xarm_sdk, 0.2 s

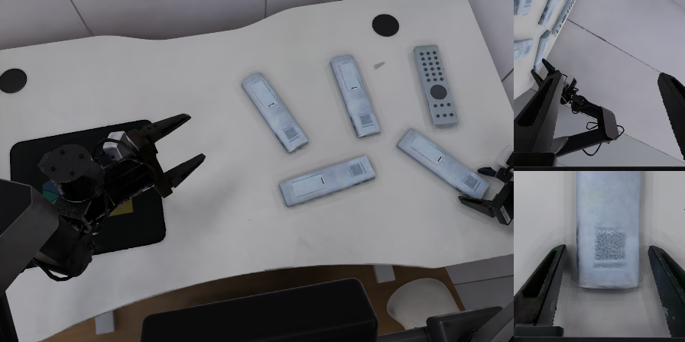R 267 -441 12, 49 42 -76, 66 -75 0, 66. L 376 63 159, 47 -87 -15, 49 12 86, 75. Camera 102 -1 778, 32 -5 -95, -15 -99 0
right.set_servo_cartesian([266.7, -440.9, 12.4, 179.7, -40.2, 41.4])
right.set_gripper_position(606)
left.set_servo_cartesian([376.2, 63.0, 159.0, 100.1, 29.0, 33.6])
left.set_gripper_position(692)

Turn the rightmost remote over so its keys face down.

right.set_servo_cartesian([266.5, -439.7, 29.7, 180.0, -39.9, 41.1])
right.set_gripper_position(613)
left.set_servo_cartesian([376.1, 63.0, 158.9, 100.2, 28.9, 33.8])
left.set_gripper_position(694)
